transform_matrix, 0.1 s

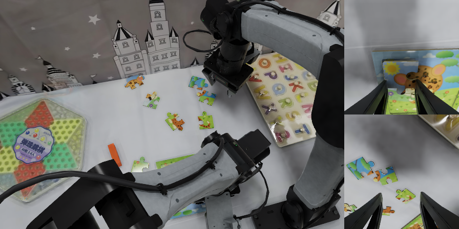R 340 -156 84, -1 -1 -100, -82 -57 1, 53. L 103 -45 27, -1 2 -100, 5 100 2, 39. Camera 7 67 684, 43 -11 -90, -25 -97 0
right matrix: 0.569 -0.823 -0.012 0.340 -0.823 -0.569 -0.005 -0.156 -0.002 0.013 -1.000 0.084; gripper: 0.053
left matrix: -0.999 0.054 -0.009 0.103 0.054 0.998 0.019 -0.045 0.010 0.018 -1.000 0.027; gripper: 0.039

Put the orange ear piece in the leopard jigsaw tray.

right matrix: 0.569 -0.823 -0.013 0.340 -0.823 -0.569 -0.006 -0.156 -0.003 0.014 -1.000 0.084; gripper: 0.054
left matrix: -0.999 0.041 -0.008 0.104 0.041 0.999 0.015 -0.049 0.009 0.015 -1.000 0.023; gripper: 0.027
